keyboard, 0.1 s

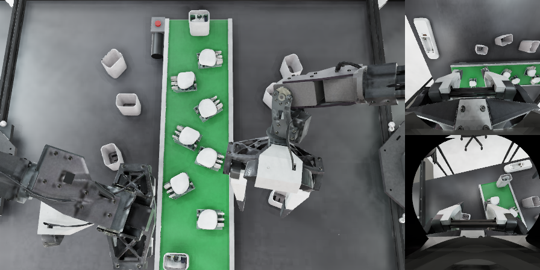R 90 681 69, -12 71 -70, -98 2 19, 62. L -119 684 53, -4 100 3, 1 -3 100, 56. Camera 817, -2 96 28, 100 2 0

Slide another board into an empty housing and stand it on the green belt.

R> d12 f10 w13 e3 j1 L> d24 f7 l1
